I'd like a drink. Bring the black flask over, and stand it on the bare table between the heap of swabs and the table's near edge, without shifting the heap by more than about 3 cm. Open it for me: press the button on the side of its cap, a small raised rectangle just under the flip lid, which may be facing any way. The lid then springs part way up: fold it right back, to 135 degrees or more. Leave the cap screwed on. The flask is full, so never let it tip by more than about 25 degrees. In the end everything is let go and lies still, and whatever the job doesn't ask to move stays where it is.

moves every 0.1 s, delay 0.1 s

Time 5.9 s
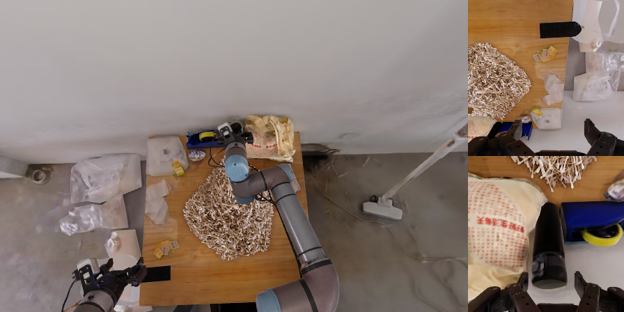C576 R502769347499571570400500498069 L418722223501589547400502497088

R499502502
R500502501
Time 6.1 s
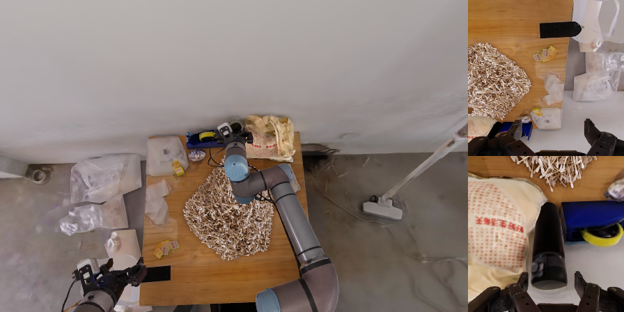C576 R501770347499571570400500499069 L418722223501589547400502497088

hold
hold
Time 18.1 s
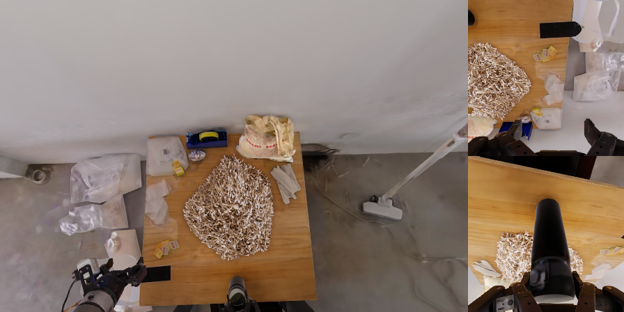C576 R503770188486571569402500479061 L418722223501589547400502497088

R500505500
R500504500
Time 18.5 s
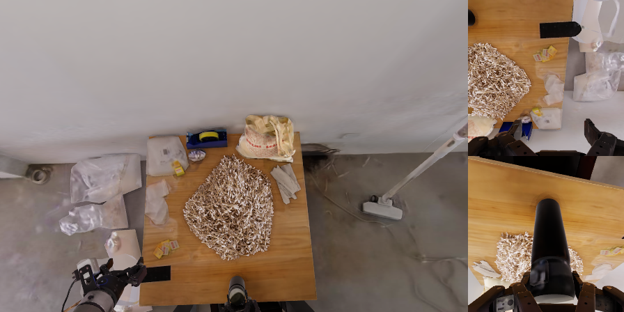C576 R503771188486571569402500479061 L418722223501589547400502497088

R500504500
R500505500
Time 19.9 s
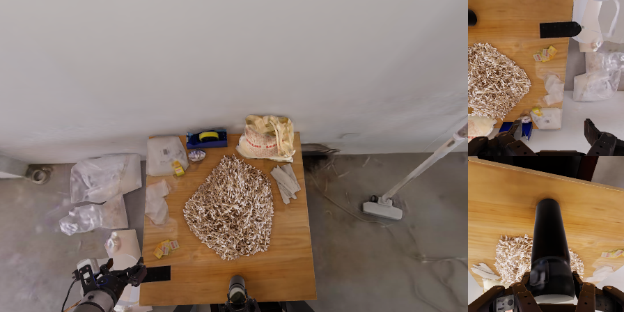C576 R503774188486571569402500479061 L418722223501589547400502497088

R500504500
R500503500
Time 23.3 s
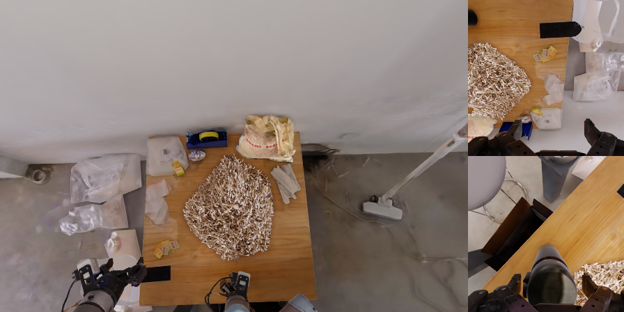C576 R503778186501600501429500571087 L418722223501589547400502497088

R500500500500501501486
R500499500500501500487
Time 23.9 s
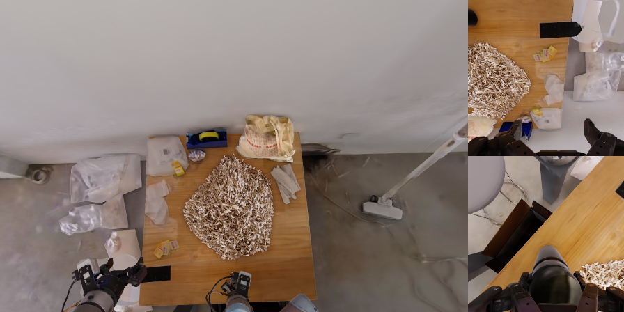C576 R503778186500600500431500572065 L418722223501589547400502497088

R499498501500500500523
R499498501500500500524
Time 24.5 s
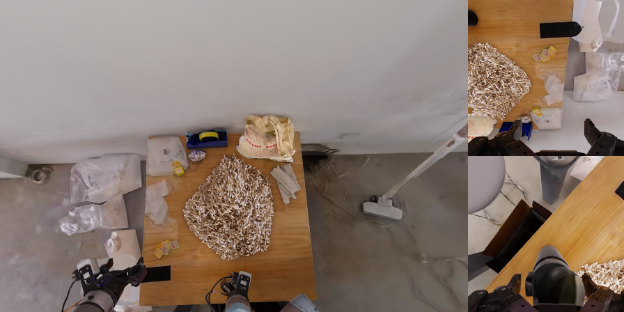C576 R503777186500600500431500572087 L418722223501589547400502497088

R497481504
R498485503
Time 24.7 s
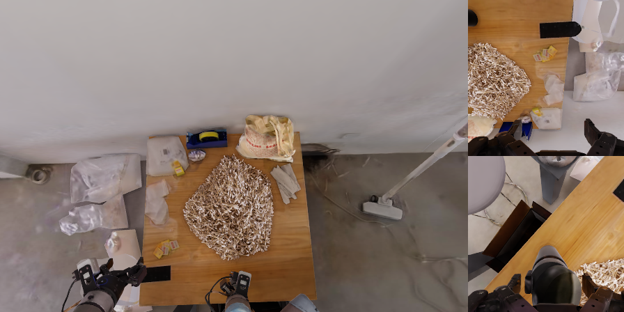C576 R503775186500600500431500572087 L418722223501589547400502497088

R499491502
R499495501
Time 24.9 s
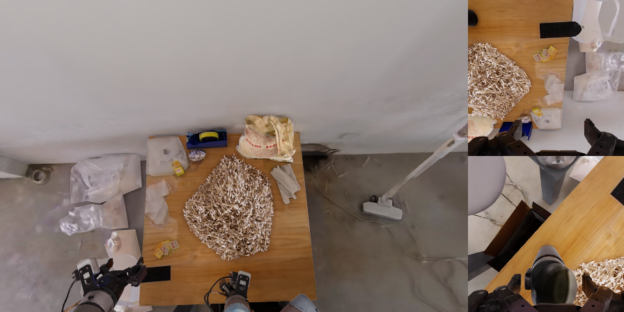C576 R503773187500600500431501572087 L418722223501589547400502497088

R499497501
hold
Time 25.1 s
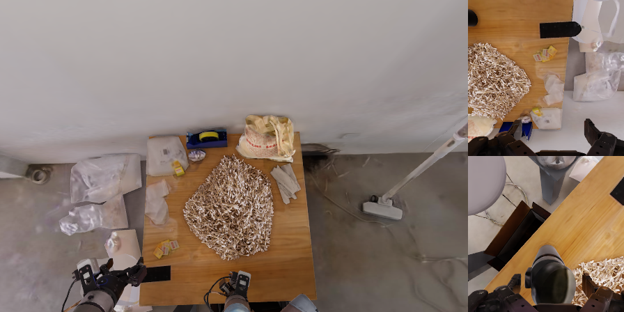C576 R503772187500600500431501572087 L418722223501589547400502497088

hold
hold
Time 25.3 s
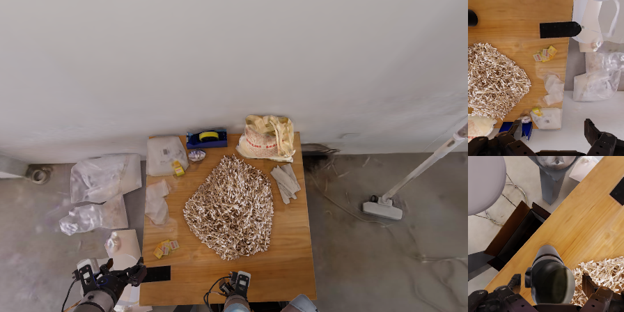C576 R502772187500600500431500572087 L418722223501589547400502497088

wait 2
R497499504
R493497508
R490494511500500501500
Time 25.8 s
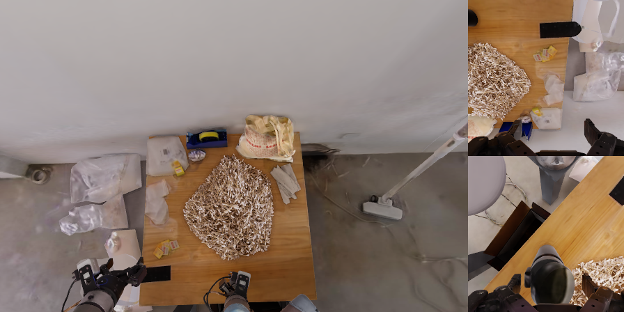C576 R502772187500600500431500572087 L418722223501589547400502497088

R488492514
R488488514
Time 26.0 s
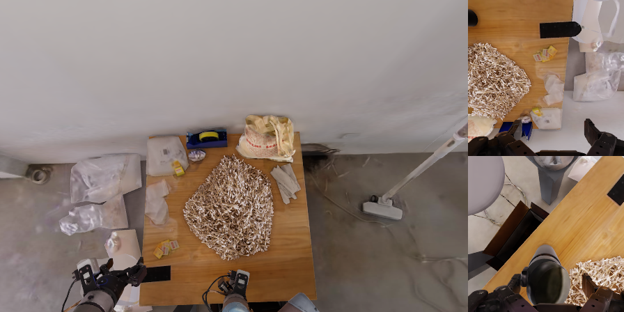C576 R501771188500600500431500572087 L418722223501589547400502497088

R488486513
R488485514
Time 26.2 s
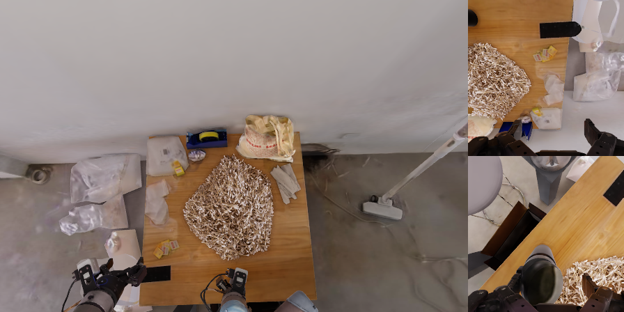C576 R499770190500600500431500572087 L418722223501589547400502497088

R488484514
R487485514
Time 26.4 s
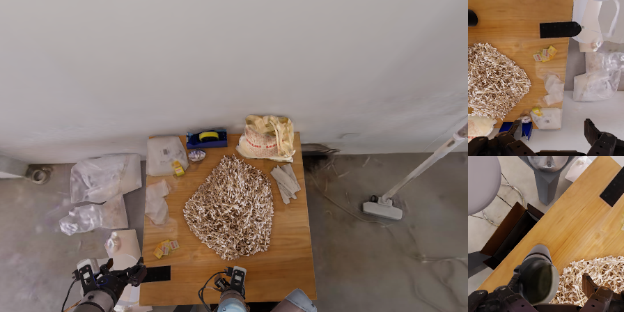C576 R498768192500600500431500572087 L418722223501589547400502497088

R486486515
R486488515
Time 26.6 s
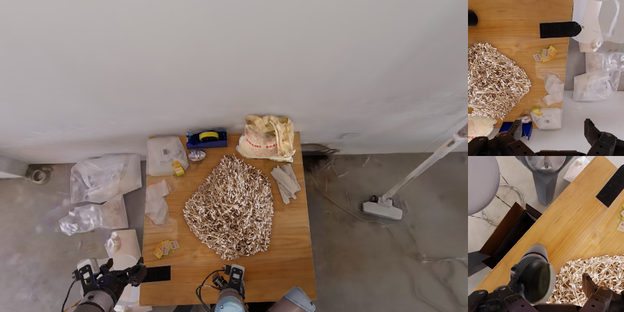C576 R496766193500600500431500572087 L418722223501589547400502497088

R485490516
R488493512
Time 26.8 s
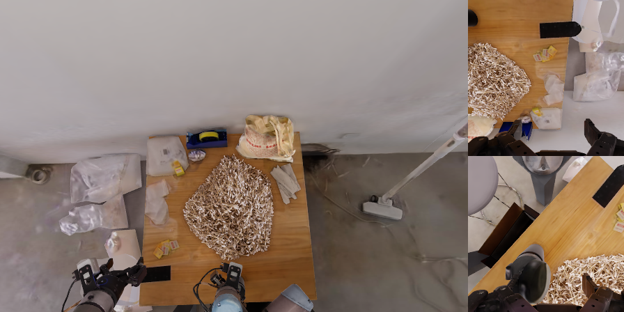C576 R495764195500600500431500572087 L418722223501589547400502497088

R488495513
R487496514
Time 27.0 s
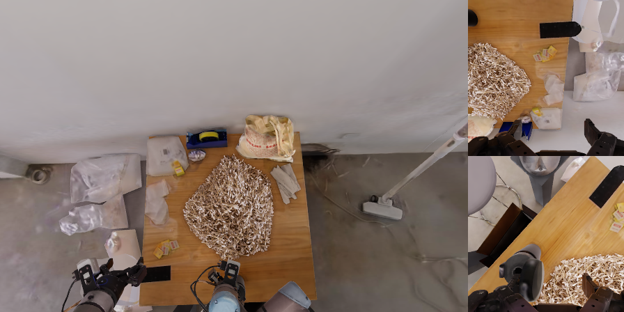C576 R493763197500600500431500572087 L418722223501589547400502497088

R486498515
R485500517
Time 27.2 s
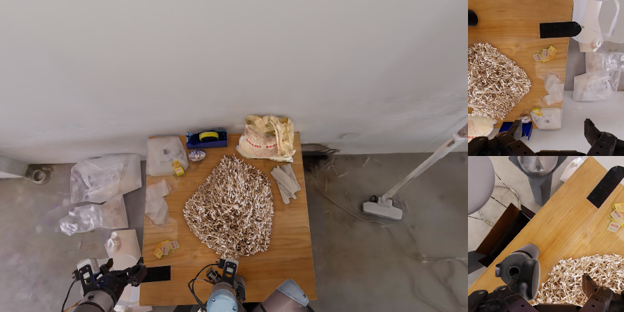C576 R492763198500600500431500572087 L418722223501589547400502497088

R488501513
R488503513
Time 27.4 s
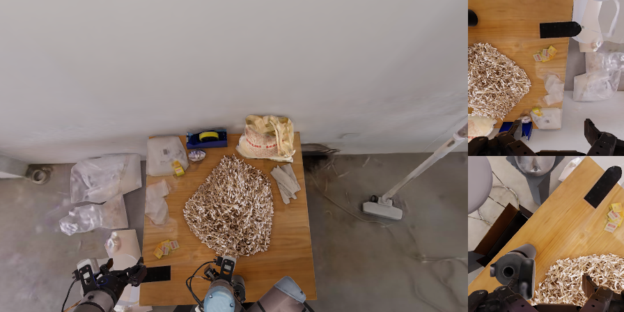C576 R490762200500600500431500572087 L418722223501589547400502497088

R487505514
R490505511
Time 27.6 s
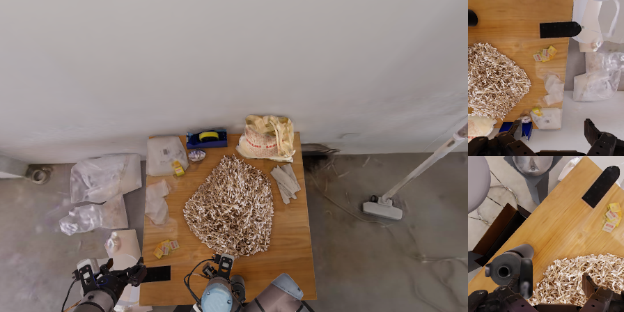C576 R488763202500600500431500572087 L418722223501589547400502497088

R489507512
R489509512
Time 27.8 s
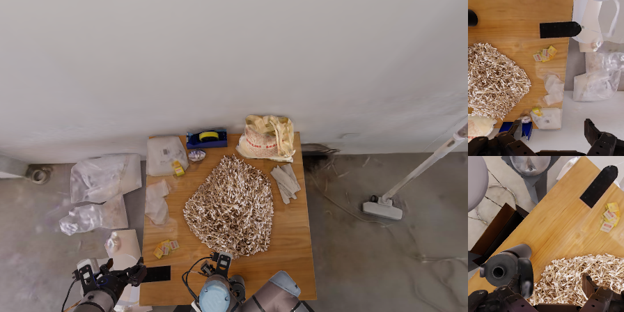C576 R487763203500600500431500572087 L418722223501589547400502497088

R491508510
R491511510
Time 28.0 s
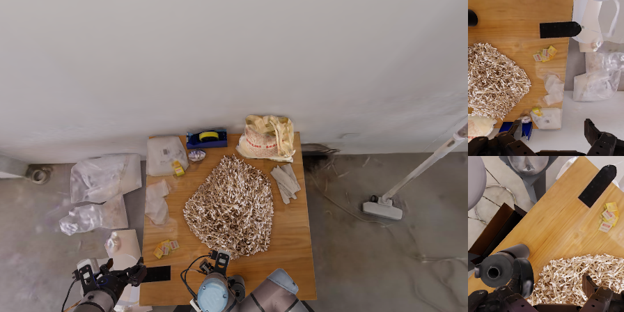C576 R486764205500600500431500572087 L418722223501589547400502497088

R491513510
R493511508
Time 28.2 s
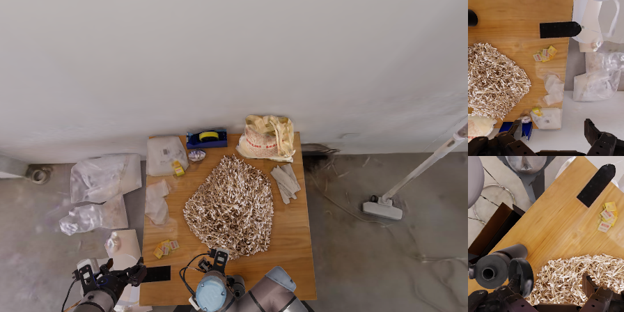C576 R485765206500600500431500572087 L418722223501589547400502497088

R493514507
R493516507
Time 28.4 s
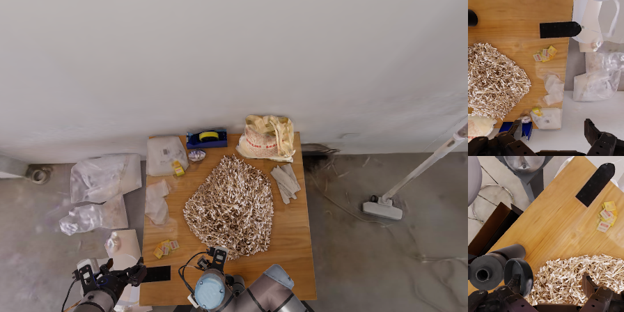C576 R484766207500600500431500572087 L418722223501589547400502497088

R494513505
R496511503
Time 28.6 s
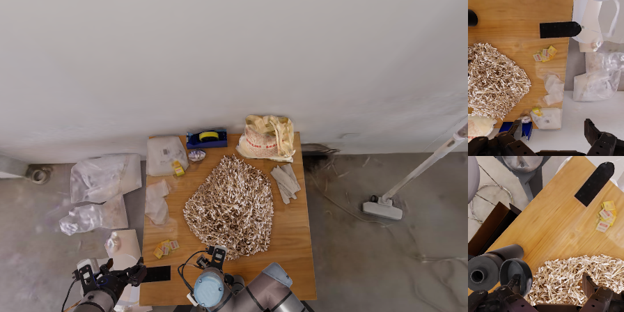C576 R483768208499600500431500572087 L418722223501589547400502497088

R498507502
R500494499
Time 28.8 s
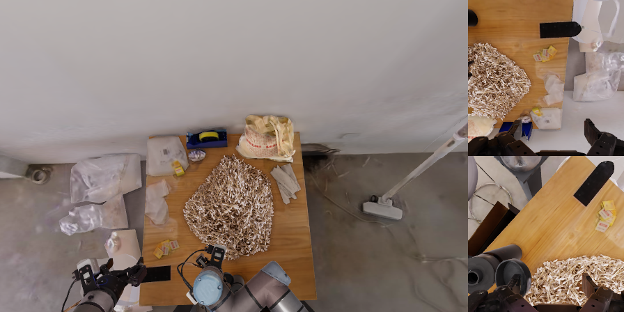C576 R482769208499600500431500572087 L418722223501589547400502497088

R502482498
R505466494
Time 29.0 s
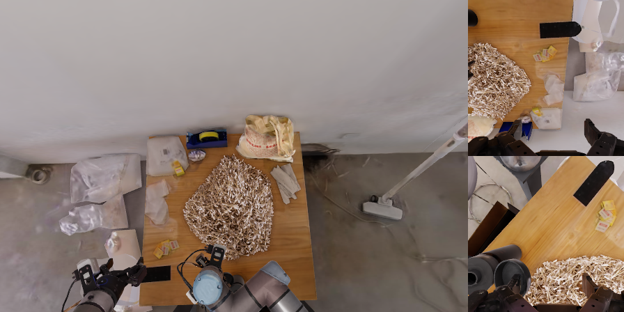C576 R482769208500600500431500572087 L418722223501589547400502497088

R508452490
R515446483
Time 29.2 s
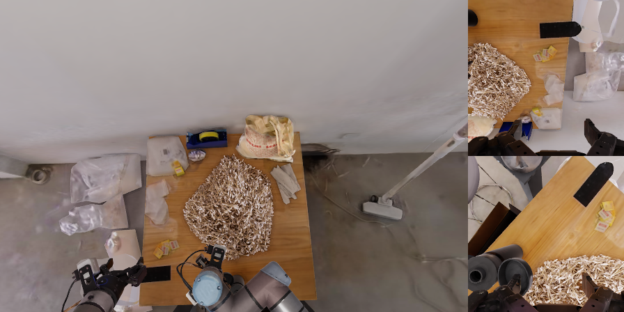C576 R483766208500600500431500572087 L418722223501589547400502497088

R520444477
R525444473
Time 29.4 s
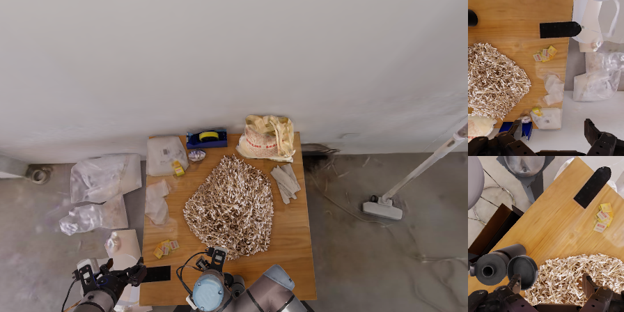C576 R484760206500600500431500572087 L418722223501589547400502497088

R527445470
R522458476
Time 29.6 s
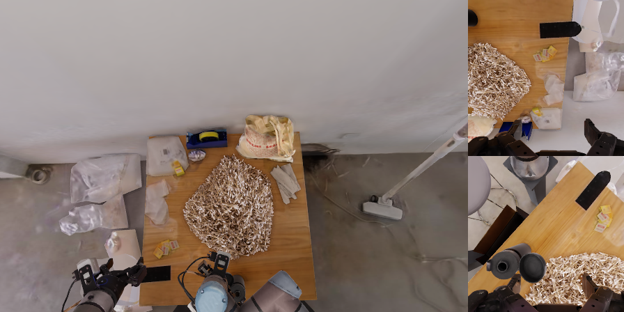C576 R487753203500600500431500572087 L418722223501589547400502497088

R515471483
R509484490
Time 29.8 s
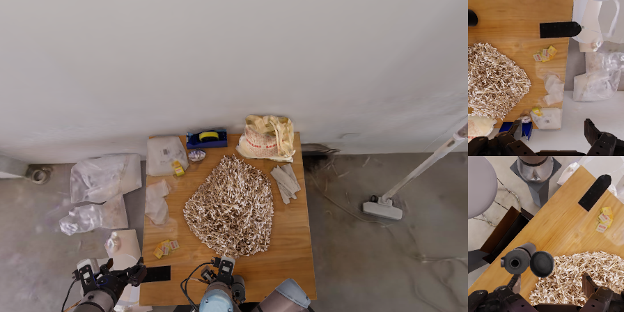C576 R489748201500600500431500572087 L418722223501589547400502497088

R505492495
R502496497
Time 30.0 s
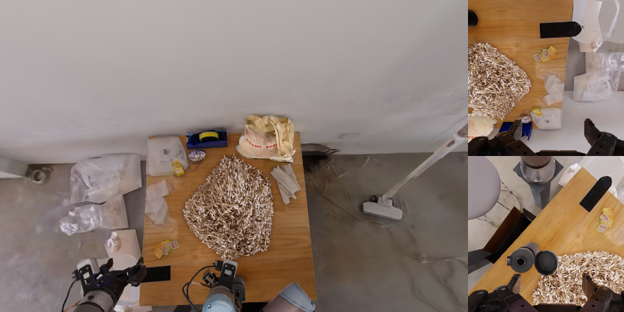C576 R491745199500600500431500572087 L418722223501589547400502497088

R501498499
hold
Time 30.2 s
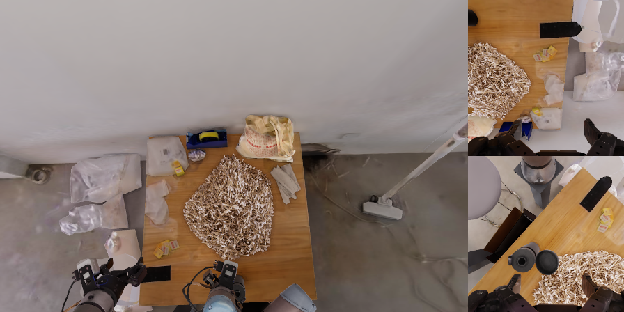C576 R491744199500600500431500572087 L418722223501589547400502497088

hold
hold
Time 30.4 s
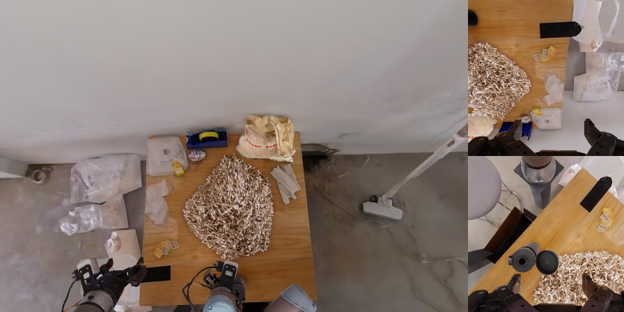C576 R492744198500600500431500572087 L418722223501589547400502497088

hold
hold
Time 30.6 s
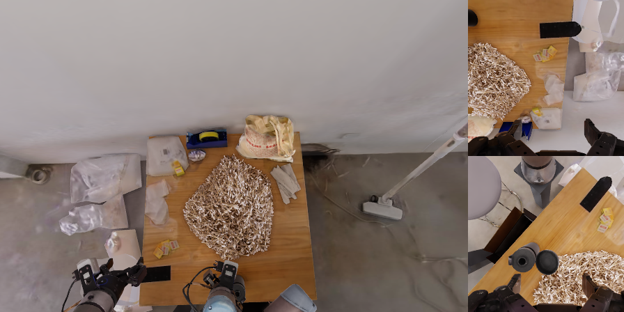C576 R492744198500600500431500572087 L418722223501589547400502497088

hold
hold
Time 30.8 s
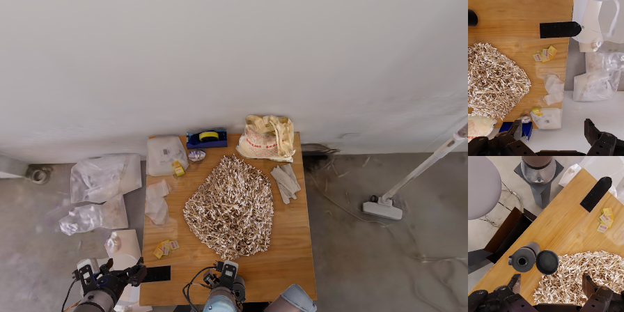C576 R492744198500600500431500572087 L418722223501589547400502497088

hold
hold
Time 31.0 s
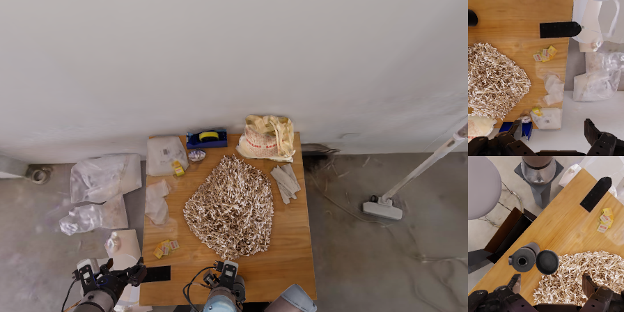C576 R492744198500600500431500572087 L418722223501589547400502497088

hold
hold
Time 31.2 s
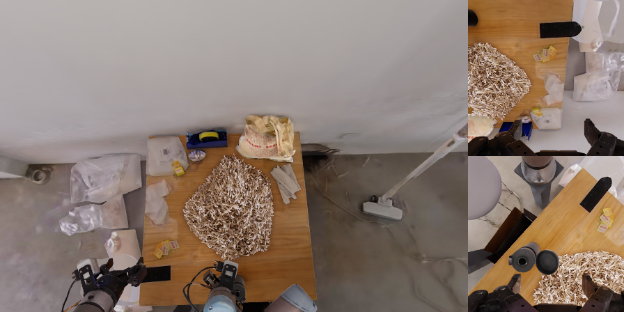C576 R492744198499600500431500572087 L418722223501589547400502497088

hold
hold
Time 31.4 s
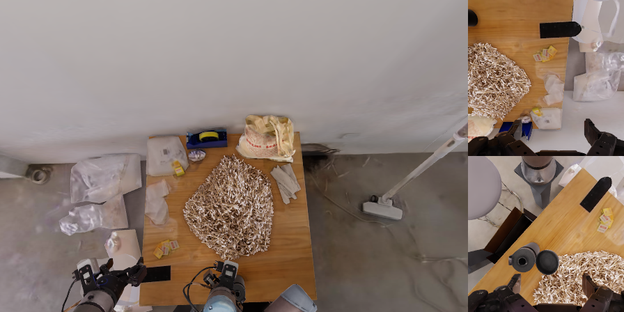C576 R492744198499600500431500572087 L418722223501589547400502497088

done
